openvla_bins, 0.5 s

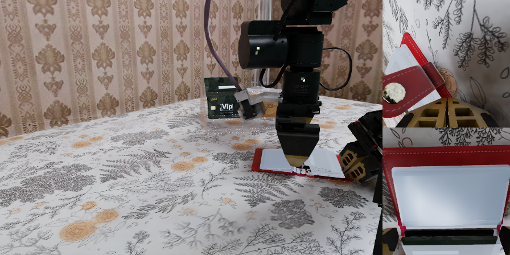R 180 34 549, 1 95 30, 28 -29 91, 93. L 254 67 502, -30 57 77, 35 81 -46, 0. Camera 228, 0 -95 -30

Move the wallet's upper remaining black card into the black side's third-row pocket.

129 129 129 129 127 128 255 128 128 128 128 128 128 0
